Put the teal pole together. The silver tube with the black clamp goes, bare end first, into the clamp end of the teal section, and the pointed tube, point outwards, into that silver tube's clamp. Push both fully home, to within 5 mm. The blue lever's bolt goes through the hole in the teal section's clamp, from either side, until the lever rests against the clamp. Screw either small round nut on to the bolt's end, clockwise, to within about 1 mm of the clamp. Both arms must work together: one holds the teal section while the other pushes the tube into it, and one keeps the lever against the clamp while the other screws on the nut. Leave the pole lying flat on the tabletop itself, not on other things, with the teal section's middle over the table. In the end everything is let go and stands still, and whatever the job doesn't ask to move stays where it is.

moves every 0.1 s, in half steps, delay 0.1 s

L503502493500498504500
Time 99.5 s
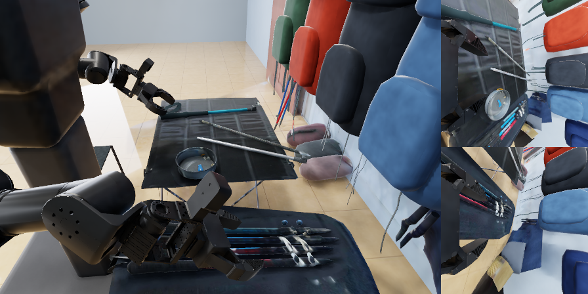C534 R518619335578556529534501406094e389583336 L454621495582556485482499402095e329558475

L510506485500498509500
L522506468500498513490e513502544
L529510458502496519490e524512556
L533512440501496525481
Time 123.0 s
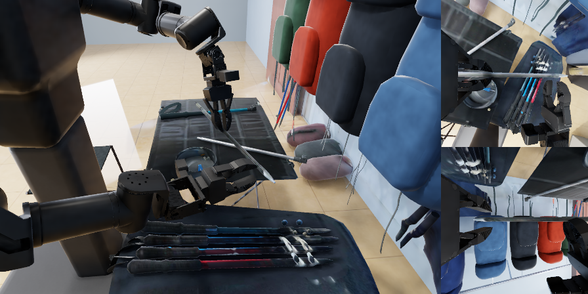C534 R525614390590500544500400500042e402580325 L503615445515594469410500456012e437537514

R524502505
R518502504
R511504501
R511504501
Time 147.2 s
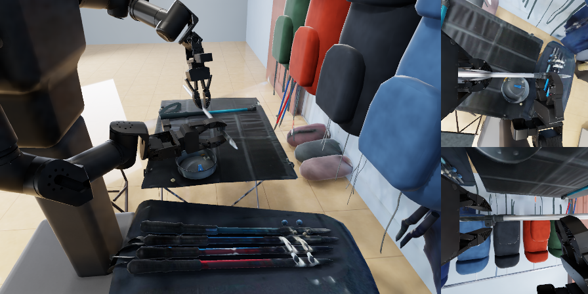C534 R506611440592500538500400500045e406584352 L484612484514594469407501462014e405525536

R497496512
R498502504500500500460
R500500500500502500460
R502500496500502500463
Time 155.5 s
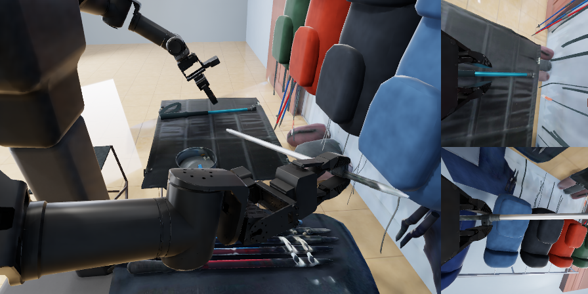C534 R561580350588500548487404524029e431549297 L495639559549586510520500402038e401533535

R503494493
R503496495
R503496495
R503496495
R504498495
hold
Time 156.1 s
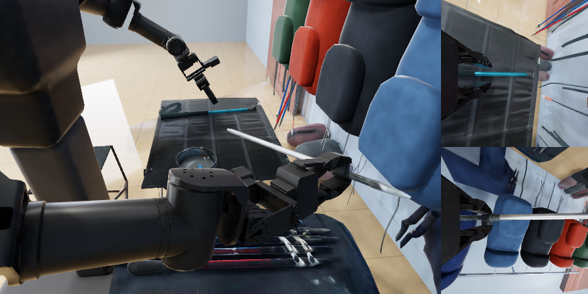C534 R561579349588500547486404524029e431548297 L495639559549586510520500402038e401533535

hold
hold
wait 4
L502512501
L506522501
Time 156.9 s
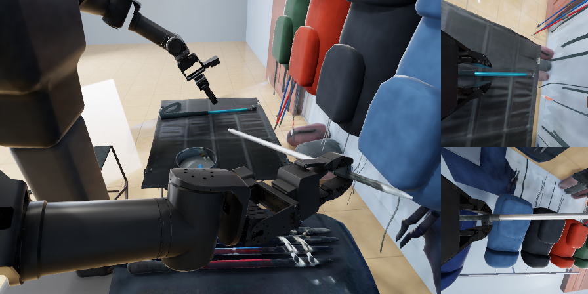C534 R562579349588500547486404525029e431548297 L495639559549586510520500402038e401533535

L509538500
L510542502500498500500
L505538503
L503522504
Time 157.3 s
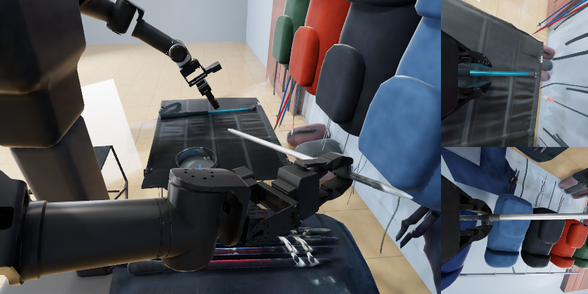C534 R562579349588500547486404524029e431548297 L497647559550586510520500402038e405539532

L501518503
L501518503
L500520500
L502516501
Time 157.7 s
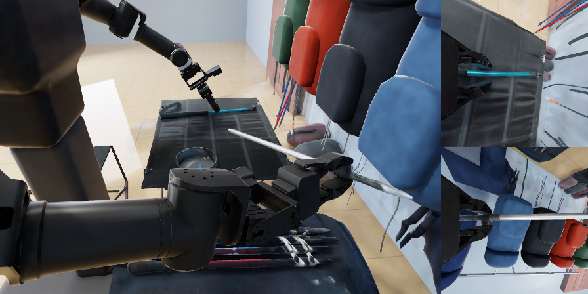C534 R562579349588500547486404524029e431548297 L498650560550586510520500402038e407542530

L502514501
L499510502
L497512501
L497514501
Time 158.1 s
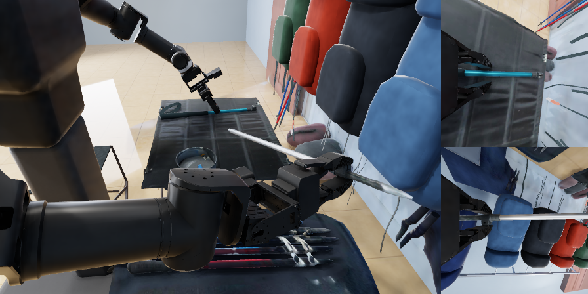C534 R562579349588500547486404524029e431548297 L498653560550586510520500402038e408544528

L497512501
L497506501500498500462
L497502501500498500462
L496502498500500500473
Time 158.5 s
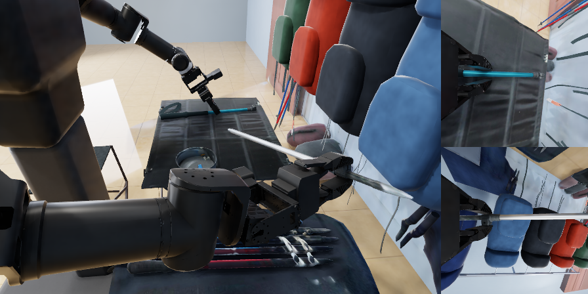C534 R562579349588500547486404524029e431548297 L499655560550586510521500402028e409545527

L496502498500500500484
L497502501500500500484
L497502501499500502484
L497502501
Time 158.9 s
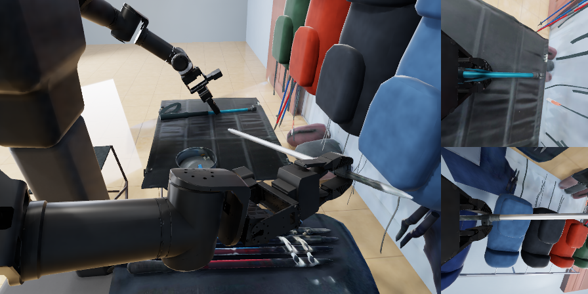C534 R562579349588500547486404524029e431548297 L499655560550586510521500402017e409545527

hold
L496502500
L496502500
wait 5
L497488501
L497476501
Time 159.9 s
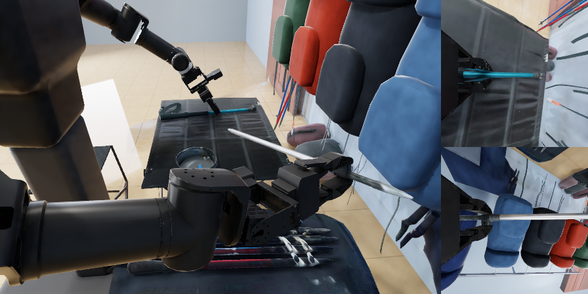C534 R562579349588500547486404524029e431548297 L498654559550586510521500402017e409544528

L501458494499504497490
L503446484497508496490
L498444471495516496490
L496446456494524495490
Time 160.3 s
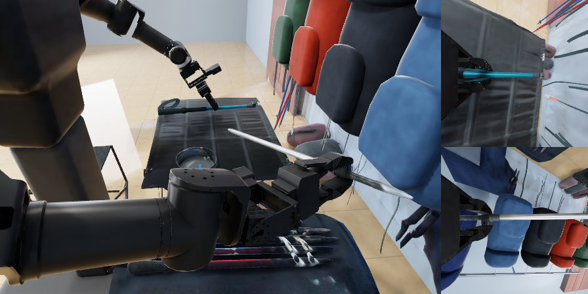C534 R562579349588500547486404524029e431548297 L497647557550586507516498401017e405539532

L493458446491530496490
L490470438489534495490
L486474436490536493490
L486476436492536494490
